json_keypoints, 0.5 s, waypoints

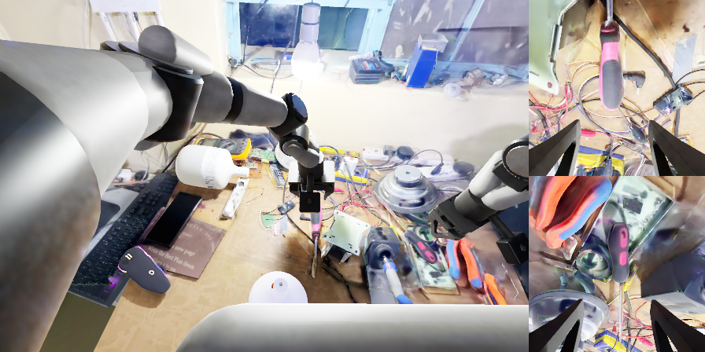R 378 -326 136, 16 -4 -99, -44 89 -11, 54. L 487 -57 110, 3 -17 -98, 15 97 -17, 54. Base. Camera 64 61 617, 70 1 -72, 1 -100 0
{"right": {"points": [358.7, -321.0, 254.8, 394.1, -359.3, 140.6, 361.8, -293.5, 132.3]}, "left": {"points": [483.1, -36.2, 228.4, 492.3, -20.9, 104.1, 481.2, -93.1, 116.5]}, "base": [0.0, 0.0, 0.000]}

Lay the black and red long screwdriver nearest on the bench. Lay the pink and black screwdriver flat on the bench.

{"right": {"points": [350.7, -350.0, 204.8, 385.8, -370.1, 87.3, 354.8, -313.3, 86.2]}, "left": {"points": [492.1, -36.2, 187.2, 500.0, -30.4, 62.0, 489.2, -101.8, 80.1]}, "base": [-0.8, -0.1, 0.000]}
